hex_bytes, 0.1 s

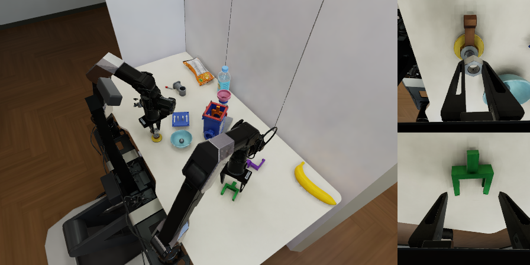R 121 778 395, -7 98 -21, 86 -5 -51, 69. L -187 772 656, 0 100 0, 81 0 59, 23. Camera 831, 0 77 64, 100 0 0

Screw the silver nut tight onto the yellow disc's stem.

800800800800800800478800800800800800800FFF
